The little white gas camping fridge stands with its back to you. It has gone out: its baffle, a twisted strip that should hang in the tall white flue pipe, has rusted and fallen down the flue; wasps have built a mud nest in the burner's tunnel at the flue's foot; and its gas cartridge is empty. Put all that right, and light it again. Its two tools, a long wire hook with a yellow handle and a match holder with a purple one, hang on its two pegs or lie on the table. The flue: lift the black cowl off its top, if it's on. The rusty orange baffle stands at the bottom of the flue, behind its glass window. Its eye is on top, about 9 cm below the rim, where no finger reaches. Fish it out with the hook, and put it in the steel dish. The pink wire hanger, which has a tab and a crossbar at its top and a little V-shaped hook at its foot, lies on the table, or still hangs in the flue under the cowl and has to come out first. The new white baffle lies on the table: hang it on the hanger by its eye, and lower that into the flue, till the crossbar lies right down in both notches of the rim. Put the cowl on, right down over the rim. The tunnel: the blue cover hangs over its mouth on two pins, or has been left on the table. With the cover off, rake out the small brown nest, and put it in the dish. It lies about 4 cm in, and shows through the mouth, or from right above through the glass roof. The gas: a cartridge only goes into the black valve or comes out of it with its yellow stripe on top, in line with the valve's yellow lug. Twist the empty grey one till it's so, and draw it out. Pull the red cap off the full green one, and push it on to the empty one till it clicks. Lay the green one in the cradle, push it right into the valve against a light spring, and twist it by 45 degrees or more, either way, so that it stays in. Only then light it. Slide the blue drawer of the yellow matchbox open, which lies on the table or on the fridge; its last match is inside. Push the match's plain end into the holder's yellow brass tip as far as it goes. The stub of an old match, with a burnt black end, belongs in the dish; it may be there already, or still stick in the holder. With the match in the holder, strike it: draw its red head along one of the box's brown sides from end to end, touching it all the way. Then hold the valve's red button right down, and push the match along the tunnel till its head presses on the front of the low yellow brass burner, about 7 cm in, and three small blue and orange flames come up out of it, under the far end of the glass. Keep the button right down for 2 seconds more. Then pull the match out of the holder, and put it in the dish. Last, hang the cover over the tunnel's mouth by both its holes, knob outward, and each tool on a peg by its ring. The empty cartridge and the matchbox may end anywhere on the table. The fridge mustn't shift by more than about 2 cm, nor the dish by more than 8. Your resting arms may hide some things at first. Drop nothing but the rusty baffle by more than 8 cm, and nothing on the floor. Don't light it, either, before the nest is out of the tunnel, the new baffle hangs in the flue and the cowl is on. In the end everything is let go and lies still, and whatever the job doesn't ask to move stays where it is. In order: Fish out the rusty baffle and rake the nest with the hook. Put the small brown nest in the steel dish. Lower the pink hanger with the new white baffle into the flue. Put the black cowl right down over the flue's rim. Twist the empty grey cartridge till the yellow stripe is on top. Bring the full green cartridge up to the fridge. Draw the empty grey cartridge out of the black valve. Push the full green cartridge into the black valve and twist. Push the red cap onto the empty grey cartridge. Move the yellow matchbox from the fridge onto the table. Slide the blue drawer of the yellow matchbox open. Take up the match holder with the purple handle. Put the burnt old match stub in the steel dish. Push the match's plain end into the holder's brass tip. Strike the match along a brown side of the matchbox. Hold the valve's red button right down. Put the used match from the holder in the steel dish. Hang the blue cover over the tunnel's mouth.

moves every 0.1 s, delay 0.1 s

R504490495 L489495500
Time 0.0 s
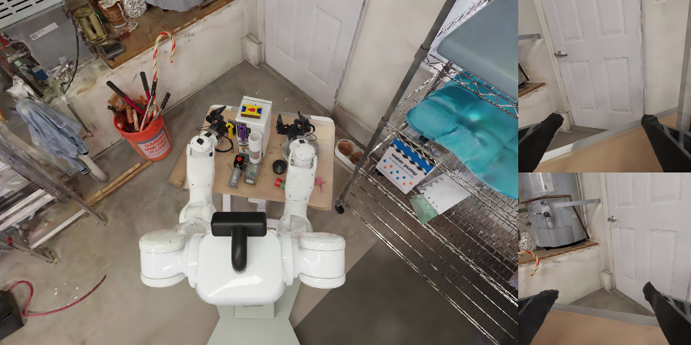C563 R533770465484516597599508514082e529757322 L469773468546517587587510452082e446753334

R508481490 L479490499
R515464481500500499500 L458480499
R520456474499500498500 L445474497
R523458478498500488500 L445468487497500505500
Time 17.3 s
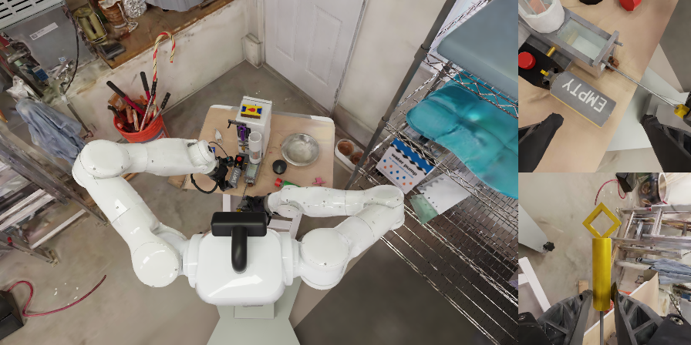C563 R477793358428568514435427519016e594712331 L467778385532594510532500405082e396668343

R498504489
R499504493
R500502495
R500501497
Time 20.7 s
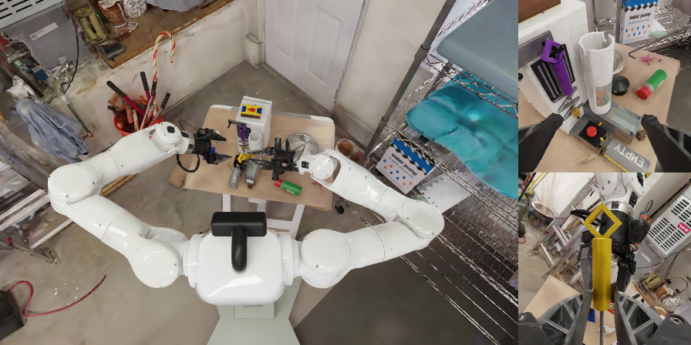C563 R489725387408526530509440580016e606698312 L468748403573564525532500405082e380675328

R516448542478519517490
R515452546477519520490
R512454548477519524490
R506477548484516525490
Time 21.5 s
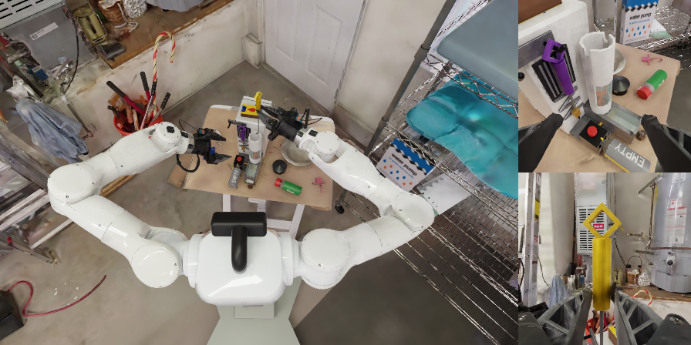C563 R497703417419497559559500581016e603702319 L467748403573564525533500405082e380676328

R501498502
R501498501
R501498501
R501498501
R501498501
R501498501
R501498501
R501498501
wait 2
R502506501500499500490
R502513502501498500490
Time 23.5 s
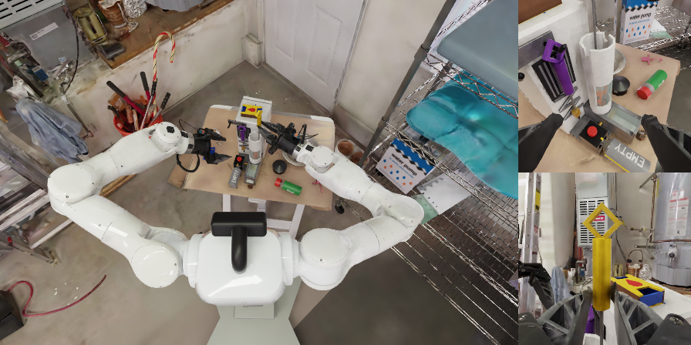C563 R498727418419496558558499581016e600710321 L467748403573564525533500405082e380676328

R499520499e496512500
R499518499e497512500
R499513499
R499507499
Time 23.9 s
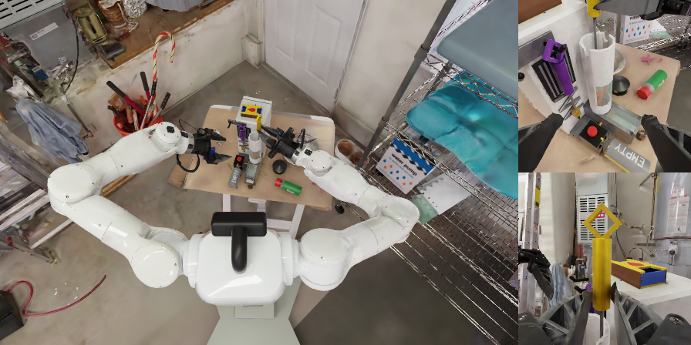C563 R497734418419496558558499581016e599713321 L467748403573564525533500405082e380676328

R499502499
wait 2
R498502500
R495503499500501500490
R494503498
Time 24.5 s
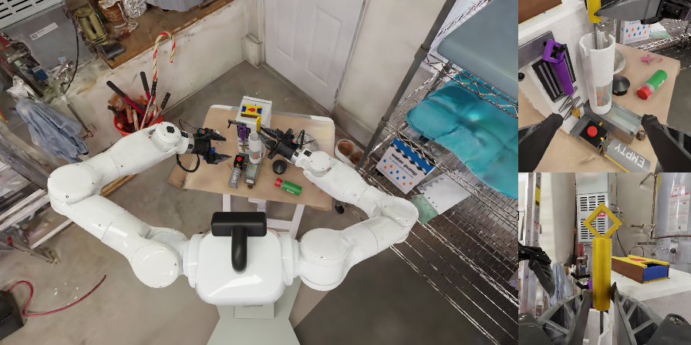C563 R497735418419496558559499581016e599714321 L467748403573564525533500405082e380676328

R491502495
R494501497
R497501498
R499496499
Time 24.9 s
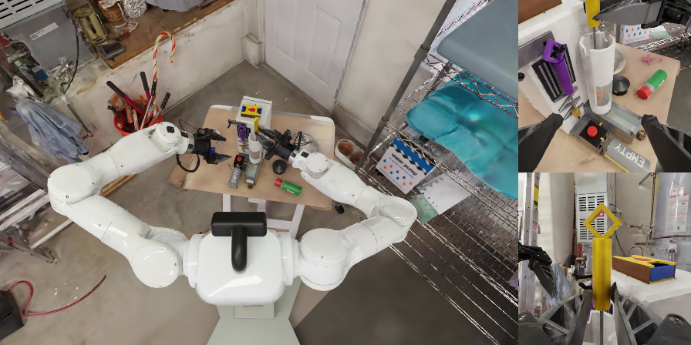C563 R495735418419496559559499581016e599714322 L467748403573564525533500405082e380676328

R499490499
R500484500
R501481501
R501477500
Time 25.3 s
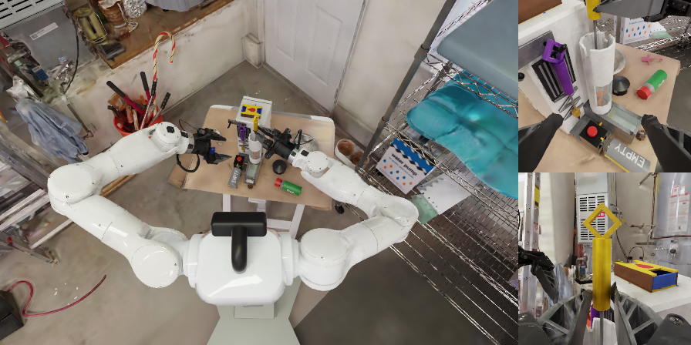C563 R494732417419497559559500581016e599713321 L467748403573564525532500405082e380676328

R500473500
R500467500
R500465500
R501458501
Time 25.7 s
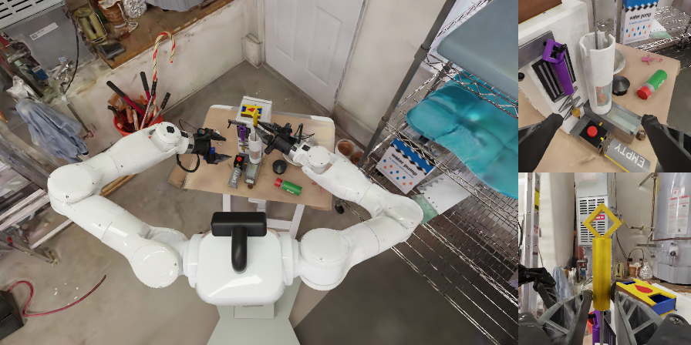C563 R494722417419497559559500581016e601710321 L467748403573564525532500405082e380676328

R501454501
R501450500
R500451500e502493500
R501450500e500495501
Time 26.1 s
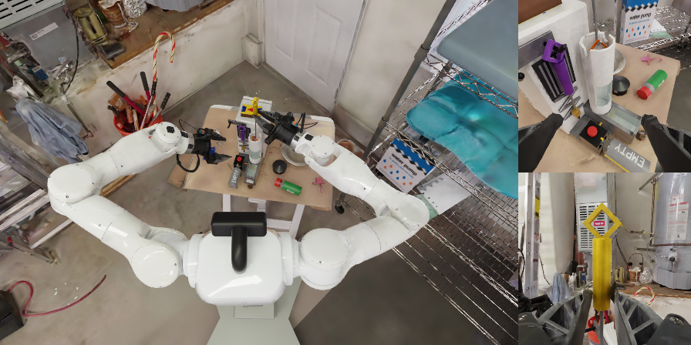C563 R494705417419497559559500581016e602705320 L467748403573564525532500405082e380676328

R500454499
R499458499
R499454499
R499465499
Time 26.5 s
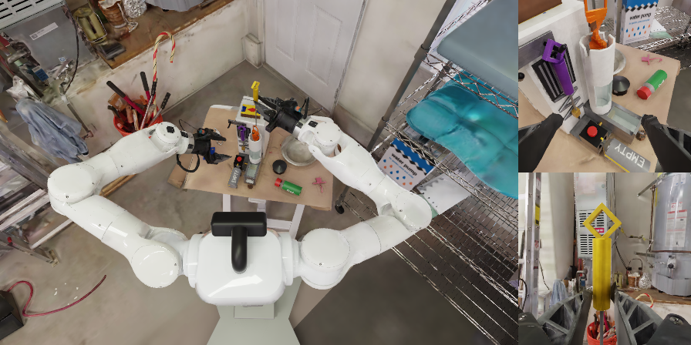C563 R495688417419497559559500581016e602703321 L467748403573564525532500405082e380676328

R500475500
R500488501
R500494501
R500498500
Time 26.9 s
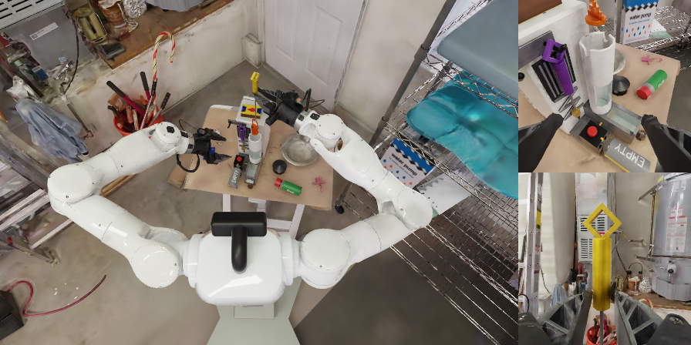C563 R494681417419496559559500581016e601701322 L467748403573564525532500405082e380676328

hold
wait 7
R503488499499501500490
R505477497499503500490
R510459496501506501490
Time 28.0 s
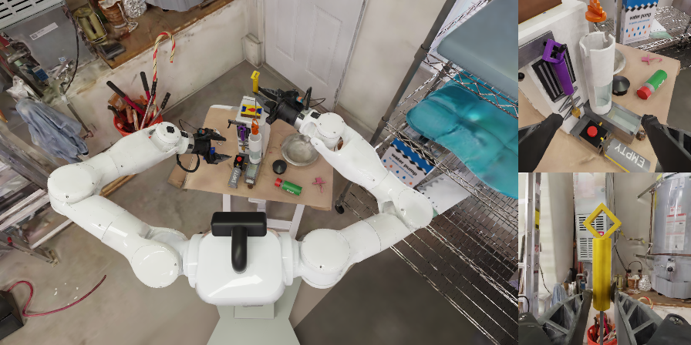C563 R495678417420497560560501580016e601700322 L467748403573564525532500405082e380676328

R514452495501508500490
R529466505501513500490
R542486514501518500490
R548513518499519500490
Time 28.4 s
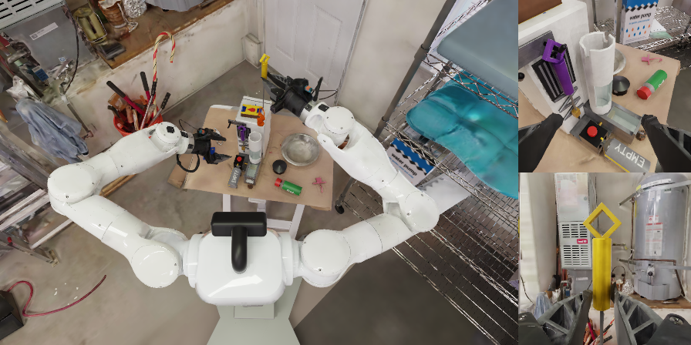C563 R501664417428497569569501573016e603696321 L467748403573564525532500405082e380676328

R547525516500516500490
R545540515499514500490e509508474
R543545514498513499490e508508475
R540552512497512499490
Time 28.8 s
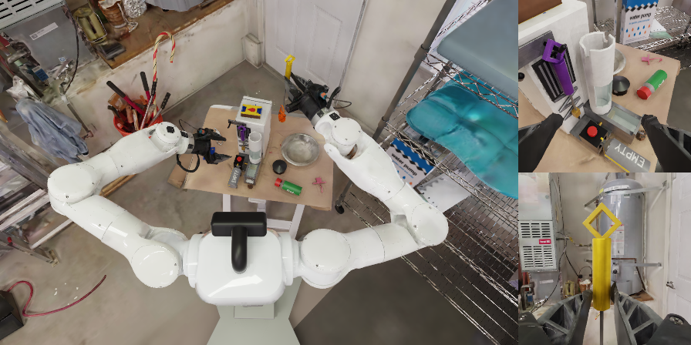C563 R522672424447495585585501553016e607697310 L467748403573564525532500405082e380676328

R539553511498511499490
R537552509499510499490
R536553509498510499490
R533554508498509499490
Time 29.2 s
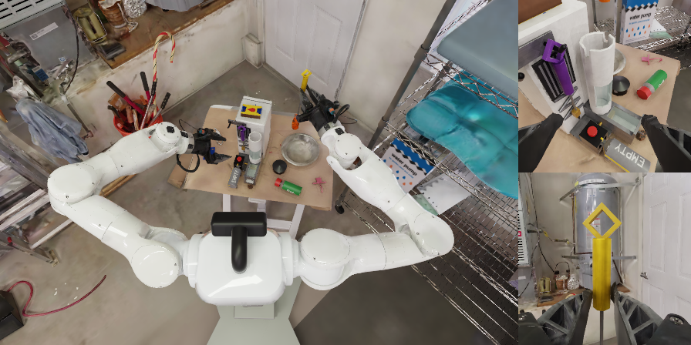C563 R536690427461495592592501540016e608698303 L467748403573564525532500405082e380676328

R532554508498508499490
R529557508498507500490
R526557509499506500490
R520559510499505499490
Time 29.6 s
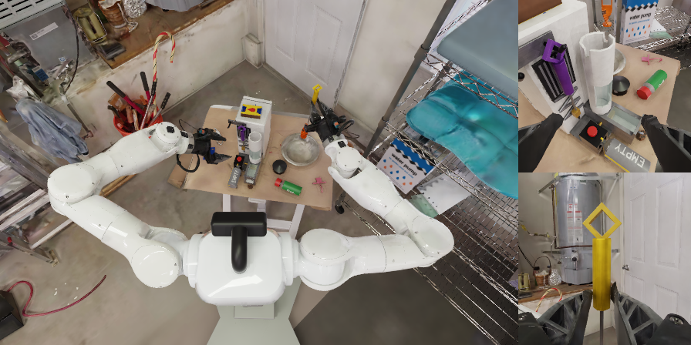C563 R547706430470495595595500530016e609699300 L467748403573564525532500405082e380676328

R517559511498505499490
R513557509498504500490
R510553508
R505546505
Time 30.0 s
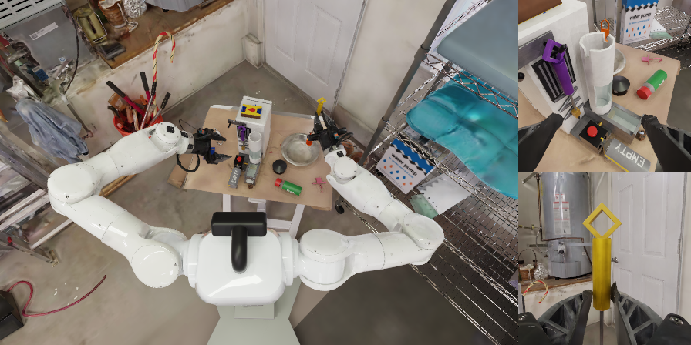C563 R556729434477496597597500523016e607706304 L467748403573564525532500405082e380676328

R501539502499501500490e494522505
R497532499e494520503
R496535497
R491529496
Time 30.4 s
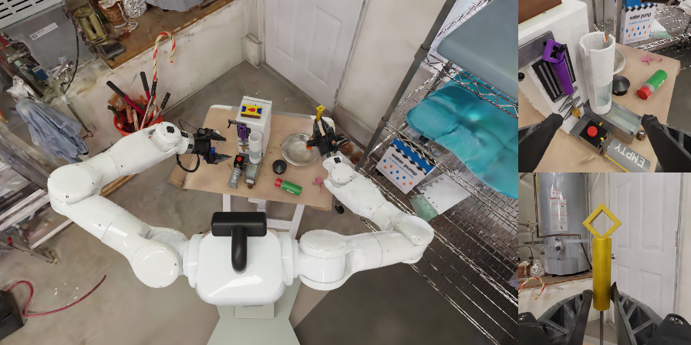C563 R557742436478495597598500522016e605713307 L467748403573564525532500405082e380676328

R487517497
R480514496
R478511495
R476513495
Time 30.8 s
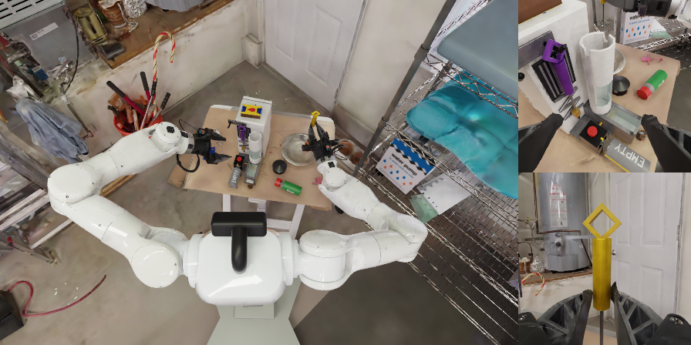C563 R552747435479496598598500521016e603717309 L467748403573564525532500405082e380676328

R477515495
R478517495
R480518495
R483517496
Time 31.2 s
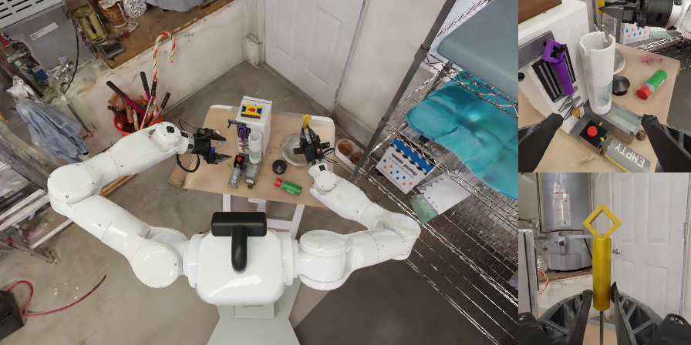C563 R544751434478496598598500522016e601720311 L467748403573564525532500405082e380676328

R487515497
R492509498
R496506498
R501495499
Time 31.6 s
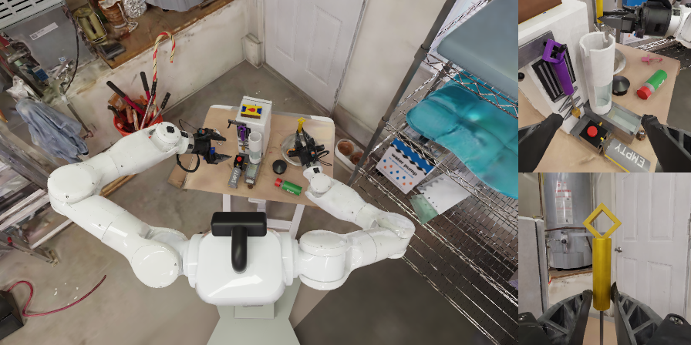C563 R540755433478496597598500522016e599723312 L467748403573564525532500405082e380676328

R503485499
R506466500
R507453502
R506459502
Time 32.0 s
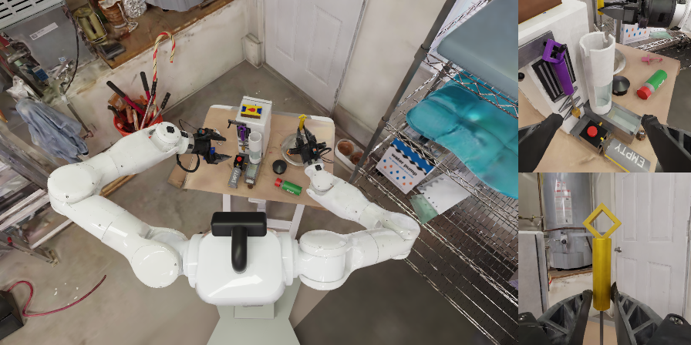C563 R541747433478497598598501522016e601720311 L467748403573564525532500405082e380676328

R505471501
R502487500
R501493500e501501496
Re500504497
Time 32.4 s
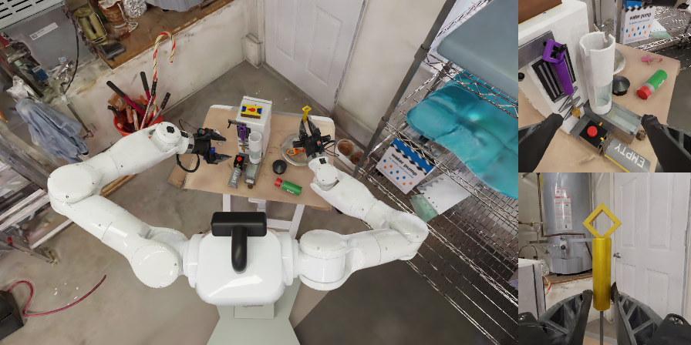C563 R543737433478496598598500522016e604715309 L467748403573564525532500405082e380676328

R498505498
R497506498
R498502499
hold
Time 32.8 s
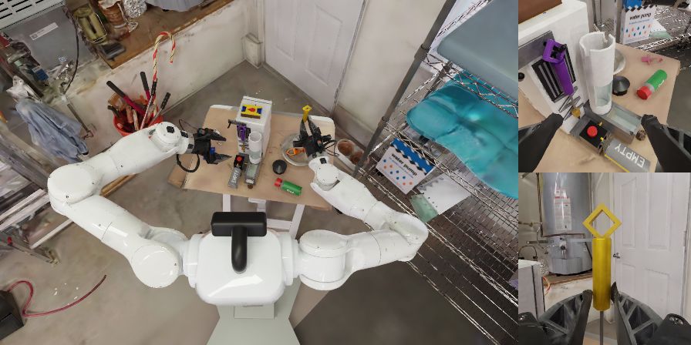C563 R543737433478496598598500522016e603716309 L467748403573564525532500405082e380675328

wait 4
R484501490497502505490 L489501503499498503500
R468502480493503509490 L478503506498496505500
R452503467494501509490 L458503512496493509487
R451504462497501506490 L444504516495490512487
R449508459498499505490 L445501518496490512483
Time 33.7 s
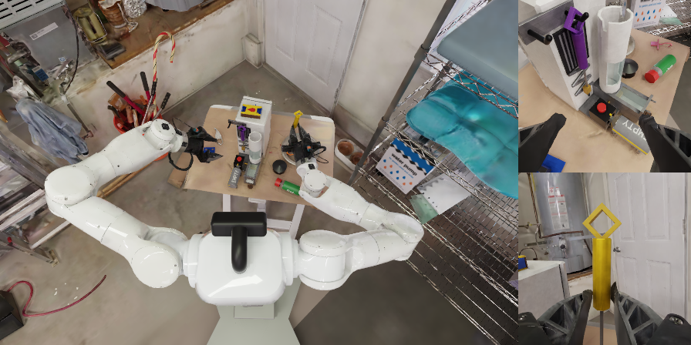C563 R531738425483500599598510517016e601720310 L455751406564573526539498408074e379675326

R448506460499498506490 L452500516496492510490e497502495
R448506462499498506490 L468499511498495507494e497504498
R445505464499498506490e472540505 L479503506498496504500
R442504470500498506490e463545506 L491503501
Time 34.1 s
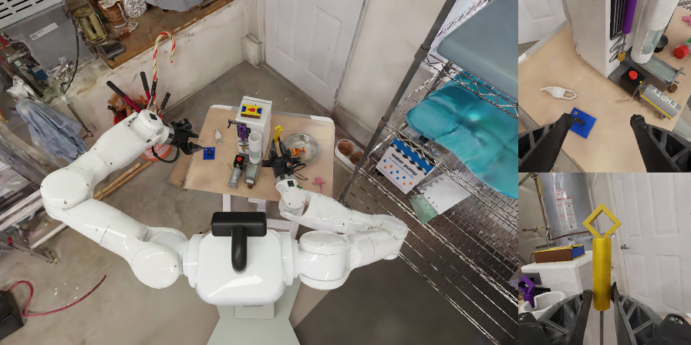C563 R512739410482499598597515518016e595730313 L439751412551581528548500412061e378674325

R439506473500498507490 L497500501
R437508483501499506490
R436507491502499505490
R438510507504502500490
